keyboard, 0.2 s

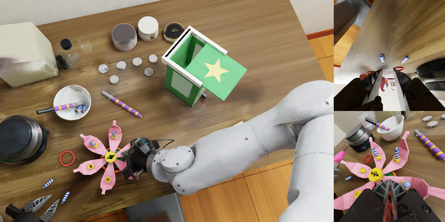R -101 826 102, -66 71 25, 64 35 68, 0. L -294 820 -26, 33 72 61, -87 -1 49, 24. Camera 870, 4 96 28, 100 -4 0

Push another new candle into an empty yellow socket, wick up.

R> d1 f1 L> d5 f4 s3 q1
